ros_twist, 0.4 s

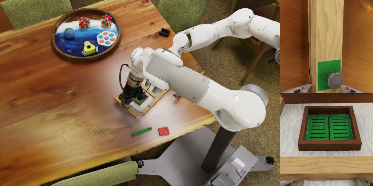R 454 129 18, -2 85 -53, 100 3 0, 43. L 460 307 48, 0 41 -91, 1 91 41, 22. Camera -33 693 1204, 36 -36 -86, -71 -70 0

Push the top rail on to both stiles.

right_twist: {linear: {x: 0.000, y: 0.000, z: 0.000}, angular: {x: 0.00, y: 0.00, z: 0.00}}
right_gripper: {position: 0.044}
left_twist: {linear: {x: -0.007, y: -0.006, z: -0.013}, angular: {x: 0.00, y: 0.00, z: 0.05}}
left_gripper: {position: 0.000}
